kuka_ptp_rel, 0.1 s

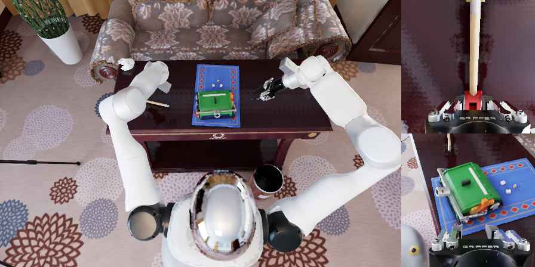R joints -108 -48 68 77 80 -21 -61, 577 -173 181, 17 55 -82, 96 -29 0, 42. L joints 128 73 -49 -60 -33 11 62, 643 413 14, 10 49 -87, -98 20 0, 30. Camera -84 43 1054, 46 2 -89, 6 -100 1

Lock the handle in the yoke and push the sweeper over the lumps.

R: GRIP(42.2)
L: PTP_REL {A1 -0.21, A2 0.10, A3 0.00, A4 0.17, A5 -1.30, A6 2.23, A7 1.58}
L: GRIP(0.0)
